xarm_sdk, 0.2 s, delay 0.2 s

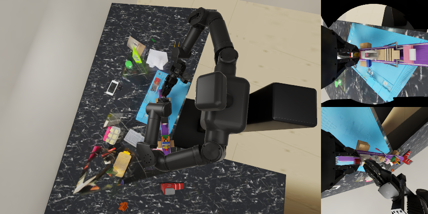R 293 -110 90, 29 82 -50, 68 19 71, 28. L 284 -63 96, 10 -37 -92, 96 27 -1, 19. Camera 245 211 1259, 4 -19 -98, -98 -21 0
right.set_servo_cartesian([293.4, -109.7, 89.8, 124.9, -30.1, 141.2])
right.set_gripper_position(218)
left.set_servo_cartesian([284.1, -62.5, 96.1, -179.5, 22.8, 106.0])
left.set_gripper_position(153)

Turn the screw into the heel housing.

right.set_servo_cartesian([292.8, -108.0, 90.3, 131.4, -34.0, 138.0])
right.set_gripper_position(4)
left.set_servo_cartesian([284.3, -62.2, 96.1, -179.6, 22.8, 105.9])
left.set_gripper_position(98)
